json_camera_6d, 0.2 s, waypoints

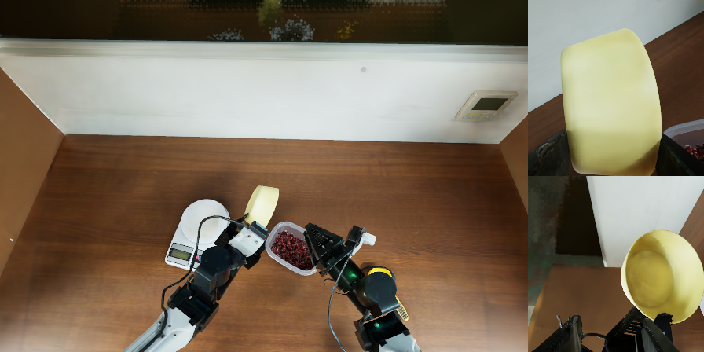R 103 125 706, -61 -70 38, -2 49 87, 30. L -24 117 764, 45 -61 65, 81 59 -1, 52. Camera 941, 0 -50 -87
{"right": {"position": [0.103, 0.125, 0.706], "rotation": [0.795, -0.521, 0.310, -0.019, 0.489, 0.872], "gripper": 0.030}, "left": {"position": [-0.024, 0.117, 0.764], "rotation": [0.377, -0.530, -0.759, 0.808, 0.590, -0.010], "gripper": 0.052}}

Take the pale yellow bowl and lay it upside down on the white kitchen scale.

{"right": {"position": [0.115, 0.145, 0.704], "rotation": [0.776, -0.540, 0.326, -0.012, 0.504, 0.864], "gripper": 0.030}, "left": {"position": [-0.074, 0.124, 0.789], "rotation": [0.664, -0.318, -0.676, 0.614, 0.748, 0.252], "gripper": 0.045}}
